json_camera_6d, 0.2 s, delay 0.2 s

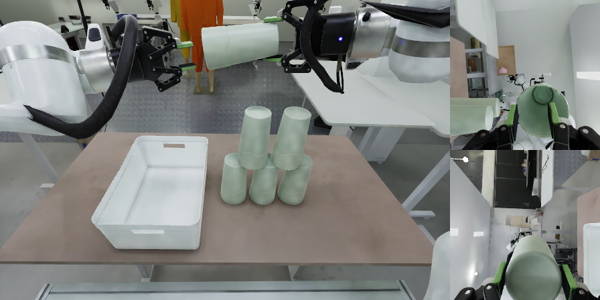R 95 -247 474, -92 -12 36, 15 77 62, 69. L -84 -225 501, 93 -27 24, -6 -78 -63, 40. Camera 576, 2 -78 -63
{"right": {"position": [0.095, -0.247, 0.474], "rotation": [0.354, -0.621, 0.699, 0.145, 0.775, 0.615], "gripper": 0.069}, "left": {"position": [-0.084, -0.225, 0.501], "rotation": [-0.350, -0.571, 0.742, -0.062, -0.777, -0.627], "gripper": 0.040}}

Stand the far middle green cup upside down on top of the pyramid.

{"right": {"position": [0.114, -0.249, 0.454], "rotation": [0.323, -0.695, 0.642, 0.434, 0.712, 0.553], "gripper": 0.029}, "left": {"position": [-0.138, -0.223, 0.501], "rotation": [-0.346, -0.571, 0.744, -0.057, -0.779, -0.625], "gripper": 0.040}}
